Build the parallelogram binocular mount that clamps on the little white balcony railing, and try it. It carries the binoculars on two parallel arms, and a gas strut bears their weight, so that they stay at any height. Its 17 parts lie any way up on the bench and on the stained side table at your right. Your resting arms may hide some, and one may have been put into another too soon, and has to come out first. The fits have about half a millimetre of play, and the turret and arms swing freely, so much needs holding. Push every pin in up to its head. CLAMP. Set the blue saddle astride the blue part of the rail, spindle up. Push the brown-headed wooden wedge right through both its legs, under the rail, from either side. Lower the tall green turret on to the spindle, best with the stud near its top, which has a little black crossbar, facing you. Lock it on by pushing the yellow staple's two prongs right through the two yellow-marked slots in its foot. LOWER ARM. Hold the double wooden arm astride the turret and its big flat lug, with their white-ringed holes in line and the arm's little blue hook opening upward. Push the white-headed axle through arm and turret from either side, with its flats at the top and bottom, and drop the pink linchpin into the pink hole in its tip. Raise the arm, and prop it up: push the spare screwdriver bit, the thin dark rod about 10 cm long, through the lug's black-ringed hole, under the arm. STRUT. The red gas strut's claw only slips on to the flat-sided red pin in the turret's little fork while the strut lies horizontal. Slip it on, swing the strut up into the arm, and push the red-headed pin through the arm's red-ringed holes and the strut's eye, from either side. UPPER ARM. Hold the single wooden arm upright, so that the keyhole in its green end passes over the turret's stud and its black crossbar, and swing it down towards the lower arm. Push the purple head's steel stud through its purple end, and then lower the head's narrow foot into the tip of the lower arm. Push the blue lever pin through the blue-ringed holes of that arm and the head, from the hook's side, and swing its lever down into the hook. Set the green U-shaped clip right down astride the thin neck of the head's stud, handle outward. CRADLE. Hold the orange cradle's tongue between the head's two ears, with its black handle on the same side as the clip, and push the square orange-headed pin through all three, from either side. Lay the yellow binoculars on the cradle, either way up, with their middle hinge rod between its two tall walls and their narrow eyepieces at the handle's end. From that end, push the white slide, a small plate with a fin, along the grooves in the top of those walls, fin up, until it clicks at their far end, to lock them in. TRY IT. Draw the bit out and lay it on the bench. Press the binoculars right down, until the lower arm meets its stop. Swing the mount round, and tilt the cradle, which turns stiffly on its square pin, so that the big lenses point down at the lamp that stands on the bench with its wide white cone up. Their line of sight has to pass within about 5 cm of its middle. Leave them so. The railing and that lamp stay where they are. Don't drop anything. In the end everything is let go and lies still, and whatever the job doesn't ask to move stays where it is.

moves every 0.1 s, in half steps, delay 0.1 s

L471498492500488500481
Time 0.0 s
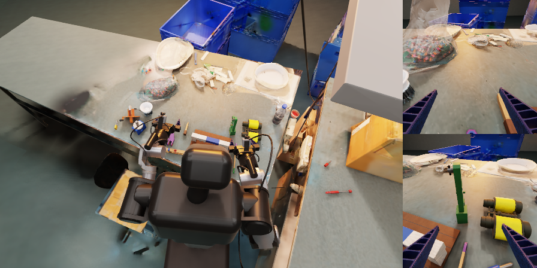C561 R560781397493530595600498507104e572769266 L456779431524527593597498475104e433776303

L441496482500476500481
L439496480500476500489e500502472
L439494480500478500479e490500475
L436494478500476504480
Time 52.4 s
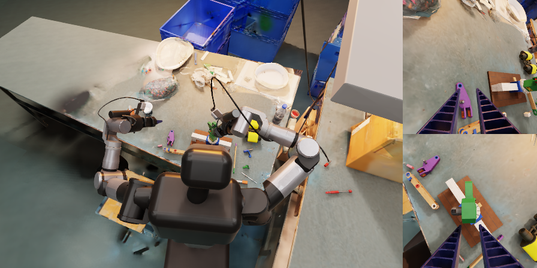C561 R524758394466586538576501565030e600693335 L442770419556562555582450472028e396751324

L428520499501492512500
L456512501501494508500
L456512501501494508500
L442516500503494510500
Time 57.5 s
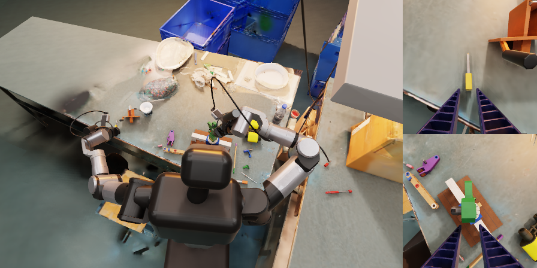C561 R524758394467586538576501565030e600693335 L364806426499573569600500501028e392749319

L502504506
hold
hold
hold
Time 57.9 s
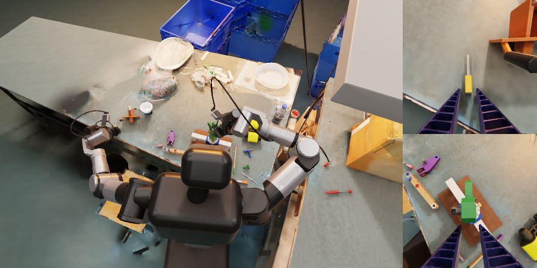C561 R524758394467586538576501565030e600693335 L364807426499573569600499502028e393749321

L502500502500500502472
L500500502500500502472
L502500500502500500486
L500500500500500500492
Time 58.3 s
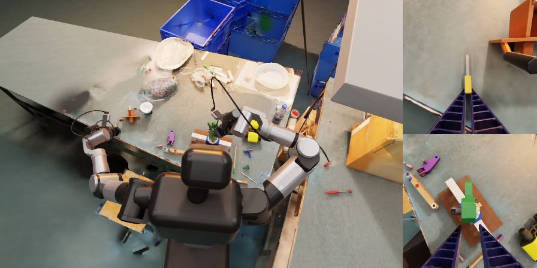C561 R524758394467586538576501565030e600693335 L365807427499572569600500502009e393749321

L500500498500500500492
L500500500500500500492
L500478500
L500456500
L496442502
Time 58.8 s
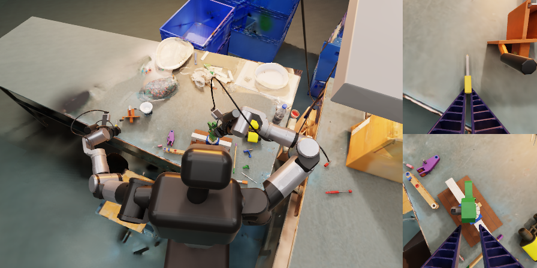C561 R524758394467586538576501565030e600693335 L365804427499573569600499502009e392748320

L498444500
L498466500
L500488500
hold
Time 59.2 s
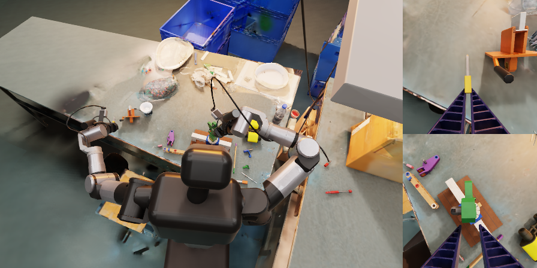C561 R524758394467586538576501565030e600693335 L364796427499572569600500501009e390746319

hold
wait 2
L500486472495504492492
L502472446493506482492
L494464438493508482492
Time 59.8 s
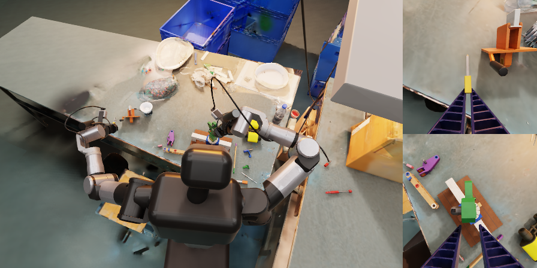C561 R524758394467586538576501565030e600693335 L366794423504574567600495500009e388745318

L496480462495506490492
L496478462495504490492
L502472444493508482492
L496464438491508483492
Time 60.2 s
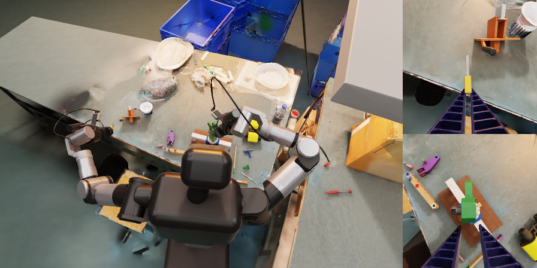C561 R524758394467586538576501565030e600693335 L366788413516576563599484495009e385742313

L494480462493504488492
L510482463495506486492
L531478450491508479492
L523476454491508481492
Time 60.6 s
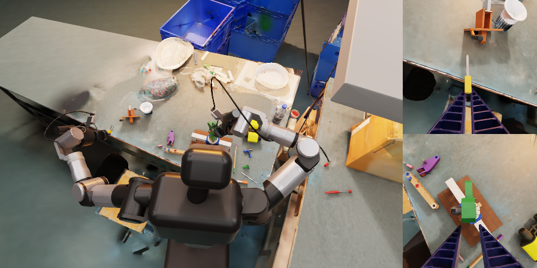C561 R524758394467586538576501565030e600693335 L368783403529576558595471491010e382738310

L540484469493508482492
L556494474491508481492
L569496475491510479492
L569494477491510479492
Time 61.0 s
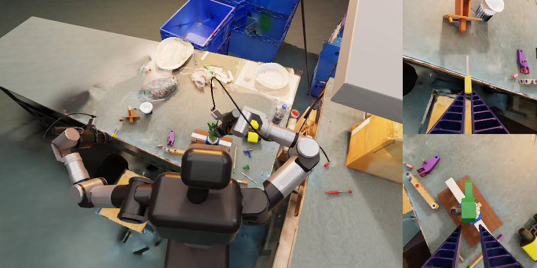C561 R524758394467586538576501565030e600693335 L378780395543575551589457487010e381738309

L569494479493510480492
L569494479493510480492
L541498487495508488492e493490490
L541498487495508488492e491486491
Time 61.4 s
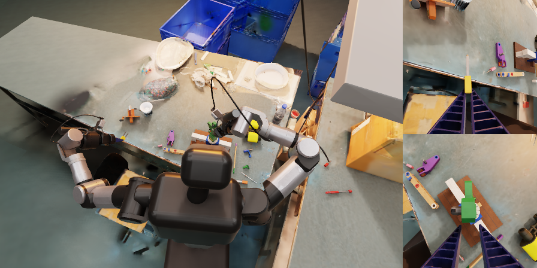C561 R524758394467586538576501565030e600693335 L392779391557570543581444484010e383740309

L555500478491508483492
L569498475489510479492
L541498487493506488492
L541496489495506488492e495494492
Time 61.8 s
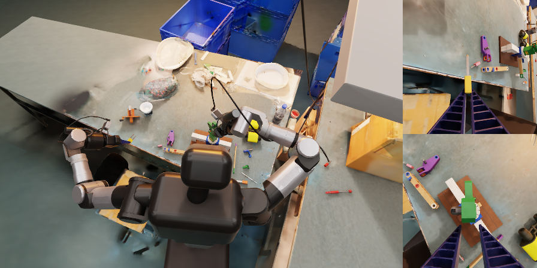C561 R524758394467586538576501565030e600693335 L402779387567565536573434484010e382740308

L561494482493508482492e495496490
L567500476491510481492
L541500487495506488492
L541498487495506488492
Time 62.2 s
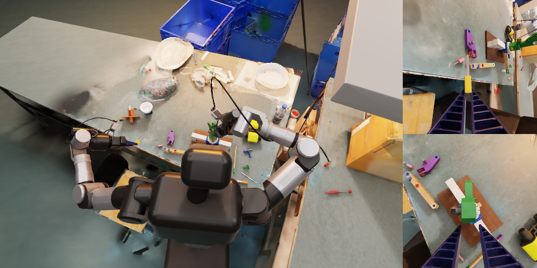C561 R524758394467586538576501565030e600693335 L413778384576558529564425483010e382741307

L559492482493508482492e500502498
L571494477491512479492e502504498
L539502485493506488492
L541498487495506488492
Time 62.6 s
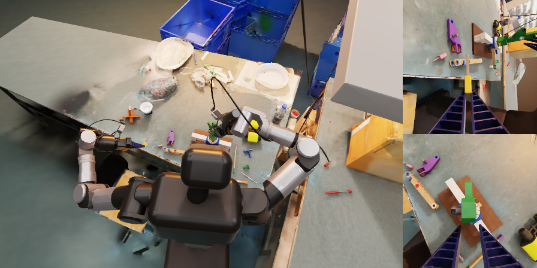C561 R524758394467586538576501565030e600693335 L424776380584550521553417484010e383742307

L559492482493508482492
L571494477491510479492
L543496487495506488492e500500500
L543496487495508488492e498498502
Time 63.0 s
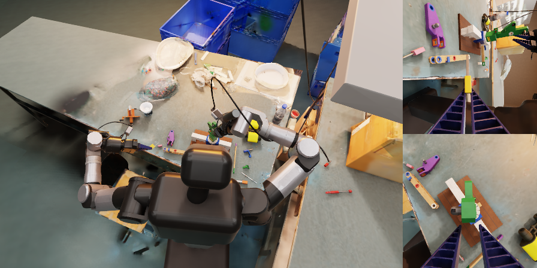C561 R524758394467586538576501565030e600693335 L435775377590540515542410486010e386746307

L557500482493508484492
L571498481491510479492
L544496491495506486492
L544502501497504492492
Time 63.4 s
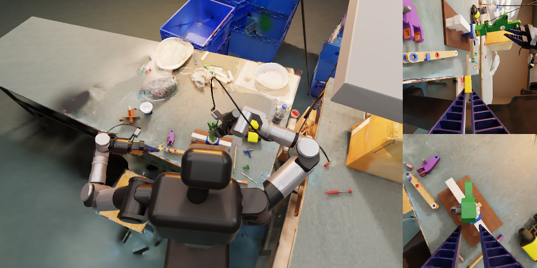C561 R524758394467586538576501565030e600693335 L446775373595530508531406489010e388749308

L561508506495504490492
L574508505495508486492
L544504505497504492492e513508517
L543508509497502492492e513508517
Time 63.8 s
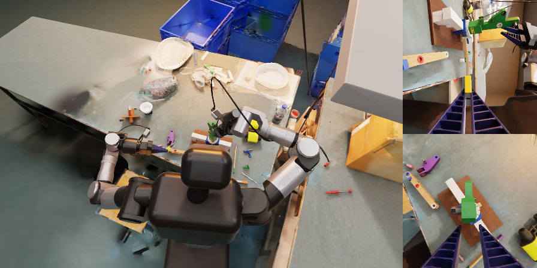C561 R524758394467586538576501565030e600693335 L458776374597523503524403491010e393753311

L557512512495504490492
L571512513495506488492
L543508511498502494492
L543508509498502494492
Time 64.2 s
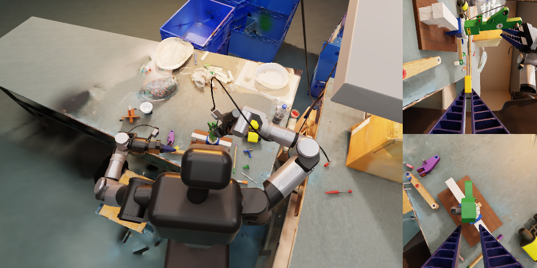C561 R524758394467586538576501565030e600693335 L469778376599517500517402493010e398757315

L559512512495504492492
L573512513495506488492
L543508511497502492492
L543508509498502494492
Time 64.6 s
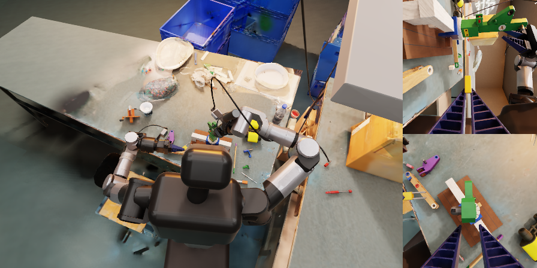C561 R524758394467586538576501565030e600693335 L480780377599511497511401495010e405760320

L559512512497504492492
L573512513495506488492
L543508511496502494492
L535508510498502496492
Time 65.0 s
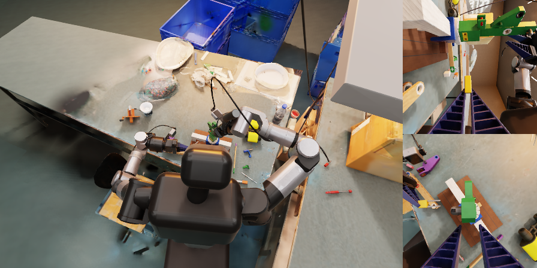C561 R524758394467586538576501565030e600693335 L491782379600505494505400498010e413763325

L541508513498502494492
L545508509498504494492
L533506508498502496492
L527504508498502496492
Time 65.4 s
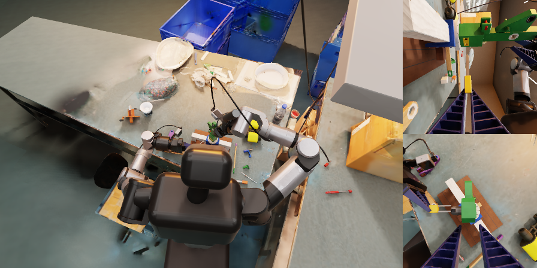C561 R524758394467586538576501565030e600693335 L499783381600501492501400499010e419763329

L516504505
L512502507
L513502509
L515500509
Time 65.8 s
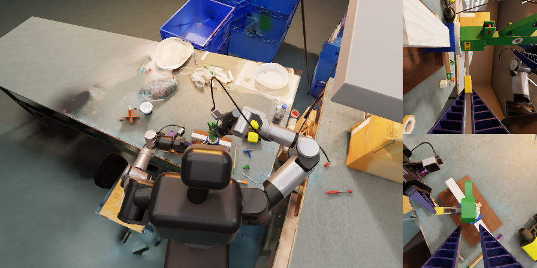C561 R524758394467586538576501565030e600693335 L502784383600499492499400500010e422763332

L513500509
L513500509
L513502509
L509502507
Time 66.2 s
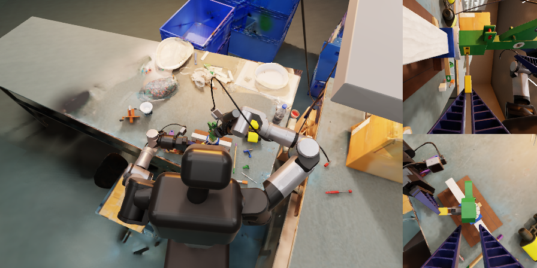C561 R524758394467586538576501565030e600693335 L505784384600499491499400500010e424762334

L502500504
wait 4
L504502502
L508502503
L506502502
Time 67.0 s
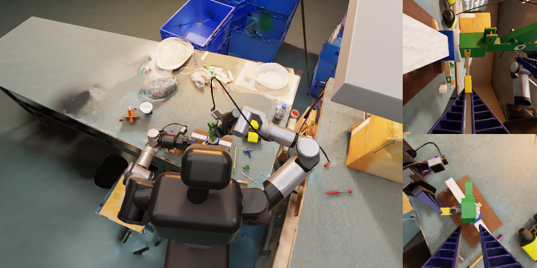C561 R524758394467586538576501565030e600693335 L506784385600499491499400500010e425762334

hold
L504500504
L509500507
L511500509
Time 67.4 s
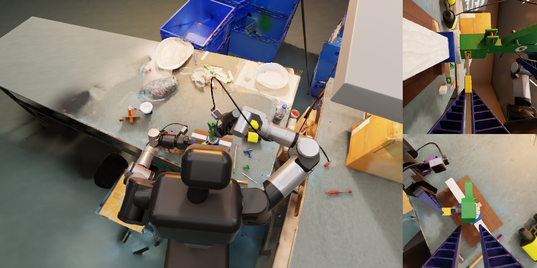C561 R524758394467586538576501565030e600693335 L507784385600499491499400500010e426762335

L511500509
L506500504
hold
hold
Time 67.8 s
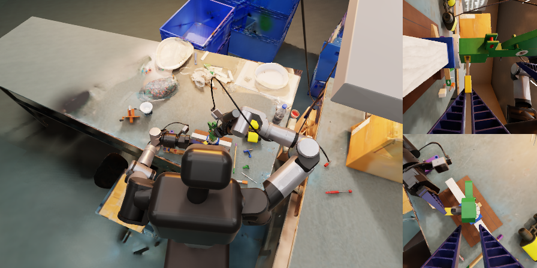C561 R524758394467586538576501565030e600693335 L508784387600499491499400500010e427761337

hold
L511502509
L519502515
L515500513
L513500509
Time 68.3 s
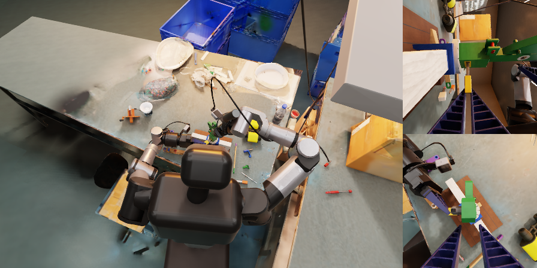C561 R524758394467586538576501565030e600693335 L510784389600499491499400500010e430760339

L513500509
L513500511
L511500509
L506500506
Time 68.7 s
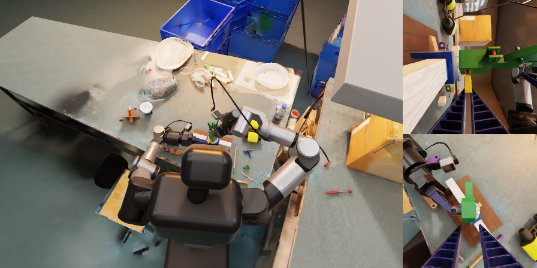C561 R524758394467586538576501565030e600693335 L513784391600499492499400500010e432758342

L506500506
L511500507
L508502505
hold
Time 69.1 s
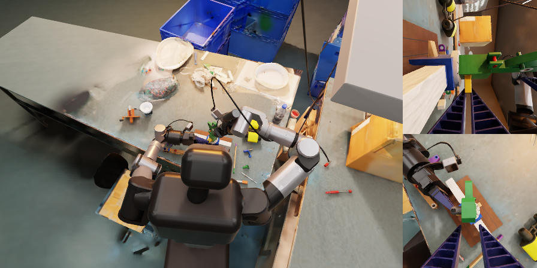C561 R524758394467586538576501565030e600693335 L514784392600499491499400500010e434757344

hold
hold
hold
R505520480495488492500 L500500502500500502514
R509542457493476486500 L500500502500500502506
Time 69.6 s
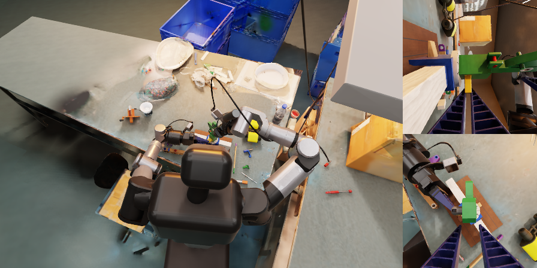C561 R524758394467587537575500567030e600693335 L514784392600499491499400500011e435756344

R506536466493482490500
R506538464493482490500
R509546455493476488500
R508538465493484490500
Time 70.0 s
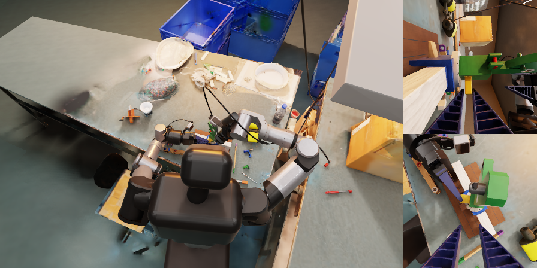C561 R526765386469591529563497577030e600694335 L515784392600500491500400500015e435756344

R506534468493484490500 L470500502
R507542459493476488500 L440500504
R506538464493482490500 L448500507
R508540463493480490500 L456496505494494506500
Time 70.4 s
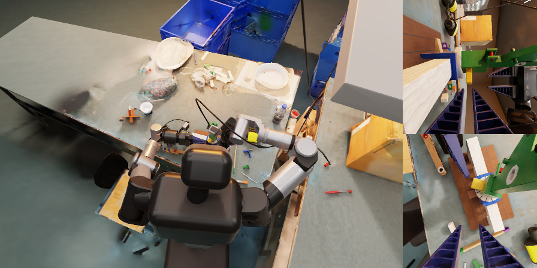C561 R527773379472594521552496585030e600696336 L507784393600500491500400500015e431756344

R509548453491474487500 L448492501489488513500
R508536463491484491500 L460496499495490508500
R504534466493482490500e495524508 L482494493493490512500
R509546455493474486500e493530511 L486492495485484519500
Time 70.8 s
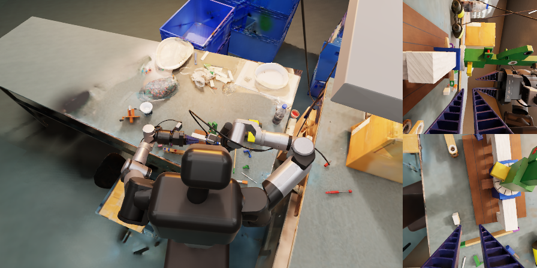C561 R529780372477597513539497592030e599699337 L499784393600508498508401507015e421758337

R504536464493482492500 L489492491493490512500
R506536466493482490500 L491494491491490515506
R509546455493474486500 L484494495485482521506
R505536462493482490500 L488492493493488512500
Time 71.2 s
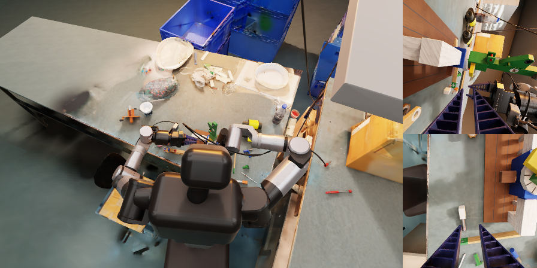C561 R531788365484599506524498597030e598703339 L496783393598521508519404519019e411760329

R503512486496496498500 L491492489491490513500
L484494493483482521500
L481488491486482525505
L483490489484482525505
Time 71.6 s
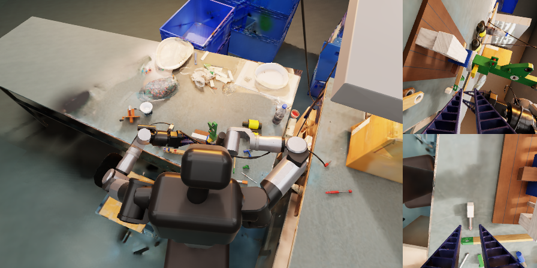C561 R531791361486599502519500598030e597705339 L492781392592535516529410532021e402756324

L483490489483482523505
L483490487483482523500
L483490489483482523500
L485486491485482523500
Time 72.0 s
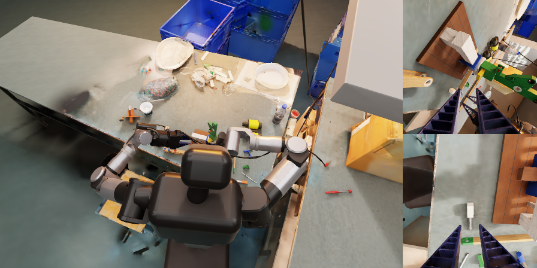C561 R531791361486599502519500598030e597705339 L488780391581554523538422549027e393747323

L485490491486482525505
L485496489484482525505
L483504491483482523505
L481510491483482523500
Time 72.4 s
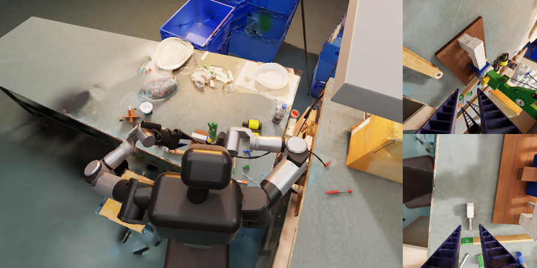C561 R531791361486599502519500598030e597705339 L484780389566571526542437565032e390739328

L481514491482482525500
L484512493482482525500
L484512495483482523500
L484514493483482523500
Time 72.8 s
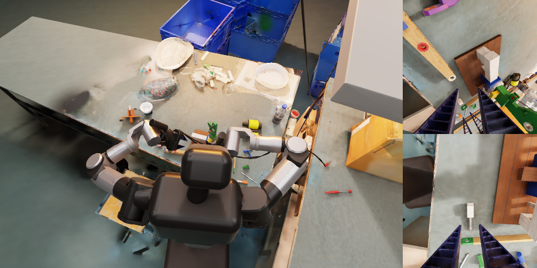C561 R531791361486599502519500598030e597705339 L479783388548585524541455579034e392735335

L482516493482482525505
L482514495482482525505
L482514495483480523500
L482514495483480523500
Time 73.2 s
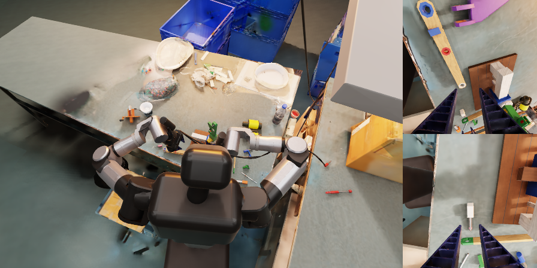C561 R531791361486599502519500598030e597705339 L475786386528594517535474590038e398733342

L484514495483482523500
L486510497485486519500
L488510497489488515500e520472525
L494506498495492508500e505468516
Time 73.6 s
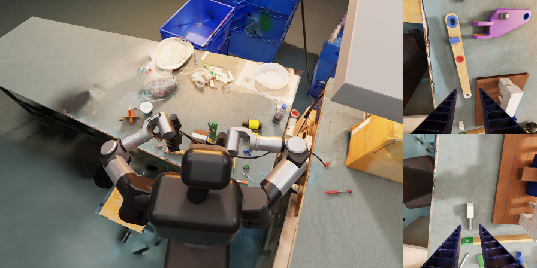C561 R531791361486599502519500598030e597705339 L471789385512599508526489596038e405731349

L492504501495494508500
L490506499491490511500
L490508497489488515500
L492506497491490513500e517474519
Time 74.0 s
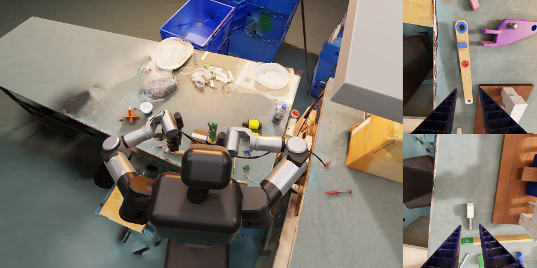C561 R531791361486599502519500598030e597705339 L469791385504600503520496598038e407727352

L496502498496496504500e505474512
L496500504
hold
hold
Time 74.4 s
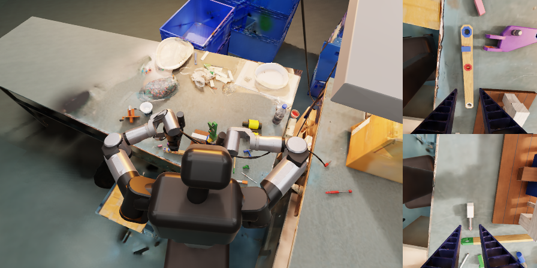C561 R531791361486599502519500598030e596705340 L468791384500600501517499599038e409725354

hold
R496526502500502498500
R494546502
R496548496500502498500
R498536498500504498500
R496530498
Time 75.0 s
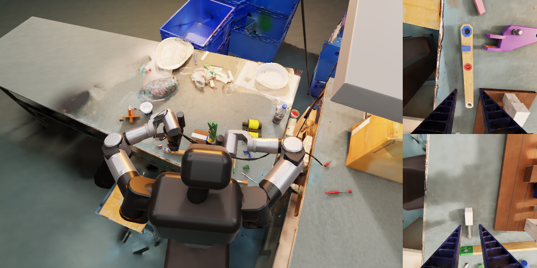C561 R531799362487599503521499598030e595709341 L468791384500600501517499599038e409725354

R496526500
R498522498
R496518498
R496516498
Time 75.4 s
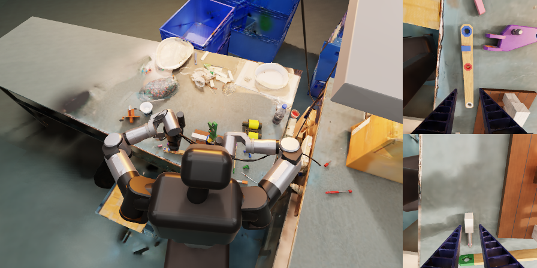C561 R530803362487599503522500598030e594712342 L468791384500600501517499599038e409725354

R498510498
R498510498
R498514500
R498514498
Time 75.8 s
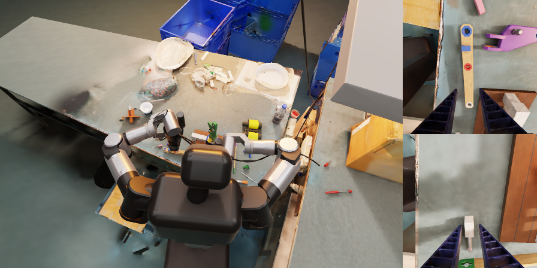C561 R530806362487599503522500598030e593713342 L468791384500600501517499599038e409725354

R498506498
hold
hold
hold
R498502500500500500469
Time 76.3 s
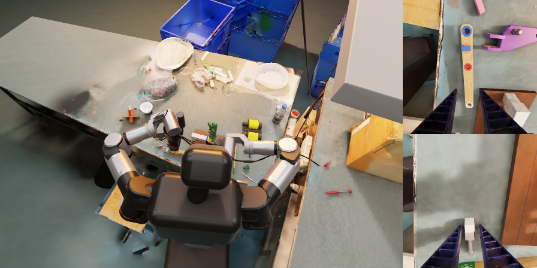C561 R530807362487599503522500598030e593714342 L468791384500600501517499599038e409725354

R500500500500500500469
R500500500500500500483
R500500500500500500487
R500500500500500500487
